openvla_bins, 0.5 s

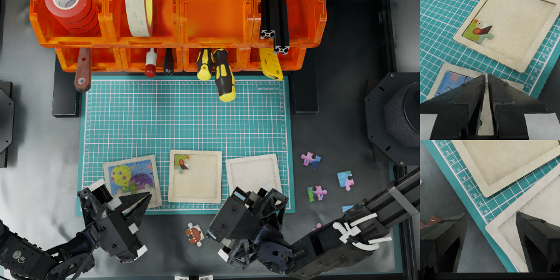R 46 135 735, -42 -23 88, 53 -84 3, 40. L -126 111 717, 60 -43 67, 51 86 9, 0. Camera 790, 3 -19 -98

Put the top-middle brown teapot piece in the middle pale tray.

97 156 126 61 185 159 189 128 127 128 127 126 129 0
